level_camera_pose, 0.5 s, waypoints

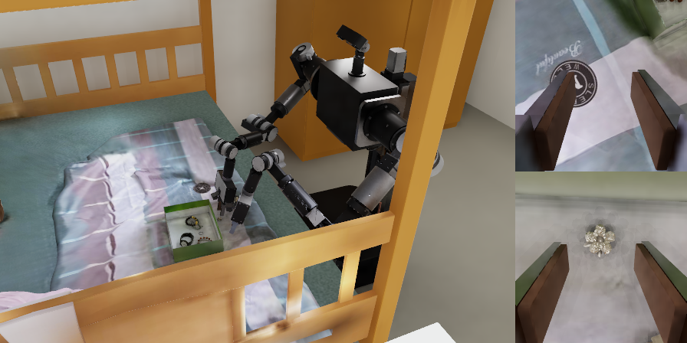R -160 1257 1537, -19 98 -7, -34 0 94, 34. L -88 1108 1258, -33 94 -2, 16 8 98, 30. Camera 1308, 0 56 83, 100 0 0
R460814634481598493466500594034 L478777564467594498516508598030

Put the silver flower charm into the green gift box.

R458823633481598493466500594034 L478777564467594498516508598029
